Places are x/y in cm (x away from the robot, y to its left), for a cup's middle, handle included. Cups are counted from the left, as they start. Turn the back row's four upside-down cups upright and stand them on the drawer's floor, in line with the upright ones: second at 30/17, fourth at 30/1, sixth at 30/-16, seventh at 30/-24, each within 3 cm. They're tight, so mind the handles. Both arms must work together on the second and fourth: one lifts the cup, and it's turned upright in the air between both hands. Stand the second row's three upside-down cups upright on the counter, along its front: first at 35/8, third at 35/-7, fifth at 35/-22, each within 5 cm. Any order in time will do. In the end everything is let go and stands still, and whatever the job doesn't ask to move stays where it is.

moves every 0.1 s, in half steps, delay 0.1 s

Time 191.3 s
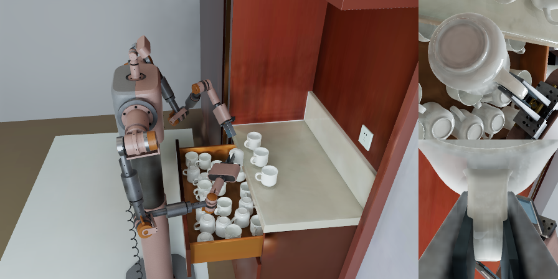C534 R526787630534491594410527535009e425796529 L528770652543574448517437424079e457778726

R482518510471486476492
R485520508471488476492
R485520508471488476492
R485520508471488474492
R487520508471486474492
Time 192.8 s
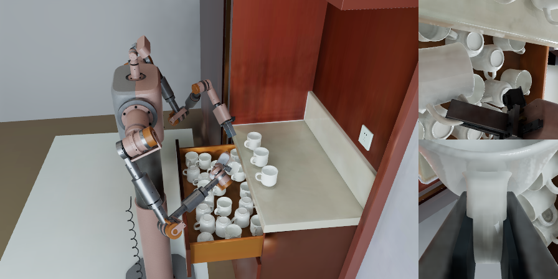C534 R515803637514553584451577460009e454791516 L528770652543574448517437424079e457778726

R495518509473486474492
R495516509473488474492
R495516509473488474492
R494518511473486474492
R496518512473486474492e523496534
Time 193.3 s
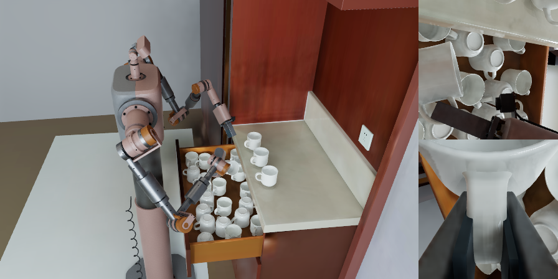C534 R513809639519569570475573436009e463789519 L528770652543574448517437424079e457778726

R496516512473488474492e521498537
R496516512473488474492
R498516512473486474492
R501518510473488476492
R501516510471488476492
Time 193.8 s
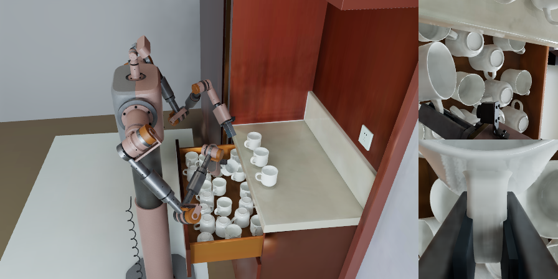C534 R512814641528579554499557418009e470787528 L528770652543574448517437424079e457778726

R500516512471486474492
R502516514473486474492
R504520513471488476492
R508518511471488478492e498500554
R512516514473488478492e488504553
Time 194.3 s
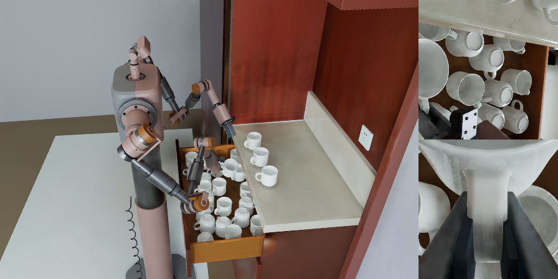C534 R514819643541584536520530407009e476784539 L528770652543574448517437424079e457778726

R510516514478492483492
R507512509484492488492
R509508507487494492492
R511506506487496492492e476510529
R511504506489496492492e468514528
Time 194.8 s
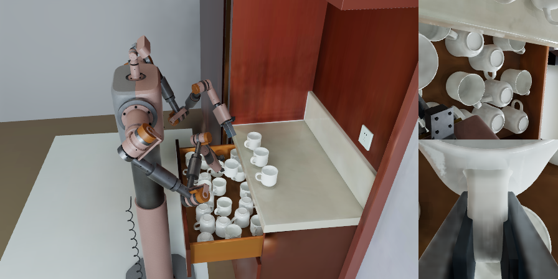C534 R516822646550583525530510405009e476784548 L528770652543574448517437424079e457778726

R507508507493498495492
R509508505491496495492
R508506503491496495492
R506502503495500495492e482506514
Re480508509
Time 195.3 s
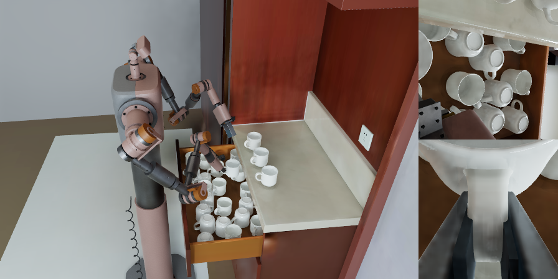C534 R518824647553583519533500406009e473785553 L528770652543574448517437424079e457778726

hold
hold
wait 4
R498518498497502504492
R499536496493504507492
R507544495491506509492
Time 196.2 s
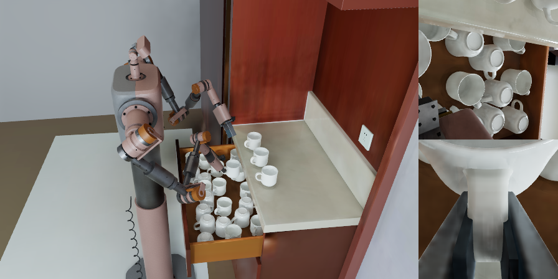C534 R518826646553583517532499405009e470786555 L528770652543574448517437424079e457778726

R517546496491506509492e482504524
R528538502497502508492e483504518
R535528509
R539522512504498501492
R538518514507496497492
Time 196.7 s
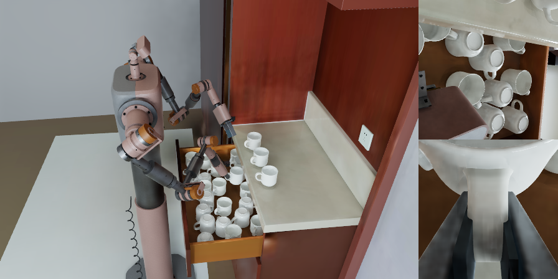C534 R524836647548587513530498405009e469785558 L528770652543574448517437424079e457778726

R537518509507498497492
R534520505505498497492
R530520504505498497492
R526520504503498496492
R524524501501500496492e492504503
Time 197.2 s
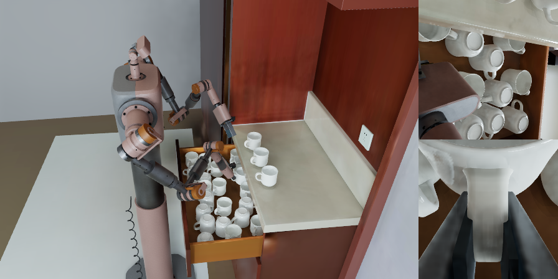C534 R533841650550584519533502406009e470785558 L528770652543574448517437424079e457778726

R522526503501500496492e489504507
R512518500
R506516501
R508518503500500498492
R508518501
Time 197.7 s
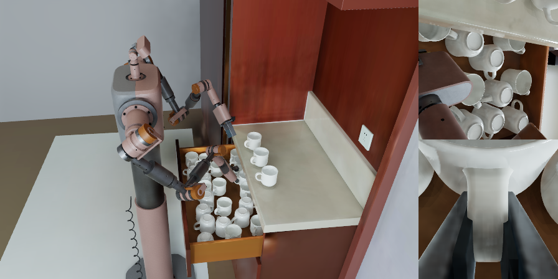C534 R537846650552583519533501406009e469785558 L528770652543574448517437424079e457778726

R504514501
R502512500
R502512500500498498492
R502512500
R502512500e487504506
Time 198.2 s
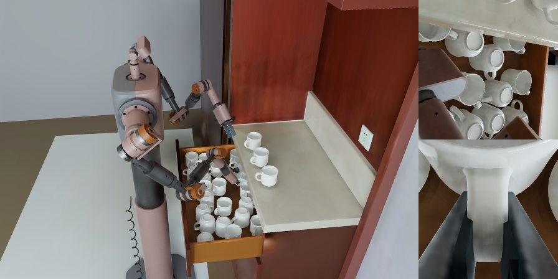C534 R538850651553582520534501406009e469785559 L528770652543574448517437424079e457778726

R500510500e487504508
R500506500
hold
hold
hold
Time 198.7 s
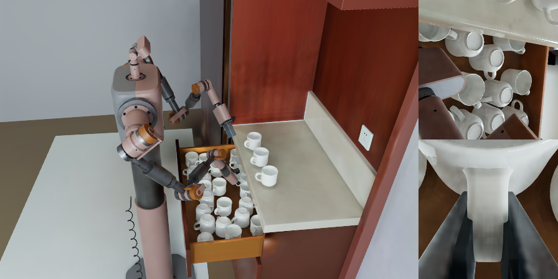C534 R539851651554582520534501406009e468786559 L528770652543574448517437424079e457778726

R500500500500500500517
R498500500500500500517
R498500500500500500506
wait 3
R492488497
R483474493
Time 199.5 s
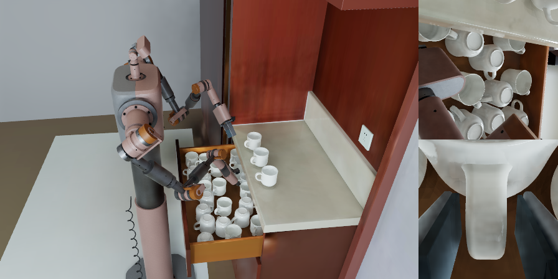C534 R539850651554582520534501406025e467786559 L528770652543574448517437424079e457778726

R477466491
R478464487
R479458463500494498540
R482454439500490498540
R496472427502490498532
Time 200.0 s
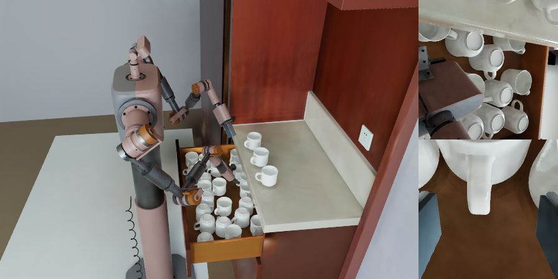C534 R533840645554581522537501407056e466788551 L528770652543574448517437424079e457778726

R506486428503488496513
R511492425501488496500
R507496449500494498500e488504446
R507494451502494498500e485502447
R507492438502490498500
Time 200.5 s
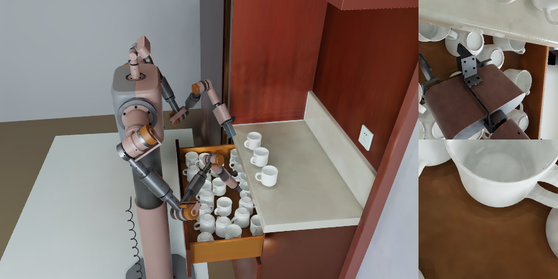C534 R534837629553580528546501411078e465789531 L528770652543574448517437424079e457778726

R511492425501490496500
R509494451500492498500
R507494451502492498500
R508492445503490496500
R510494443500492498500
